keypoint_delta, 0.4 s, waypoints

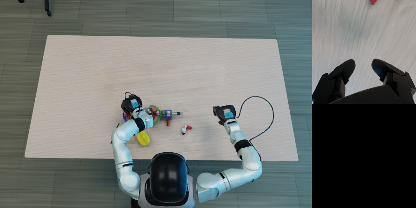R 328 1051 254, -1 100 1, -42 -2 91, 30, tips -11 63 126, -11 100 124, -47 42 56. L -113 1079 306, -25 97 -5, -17 1 98, 78, tips 17 33 127, 18 123 132, 46 40 54. Camera 1200, 1 95 30, 100 -1 0

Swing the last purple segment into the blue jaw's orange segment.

R500500500503500494498500506t500501500i500500500m500500500 L537511465494491531362444526t501494499i501506499
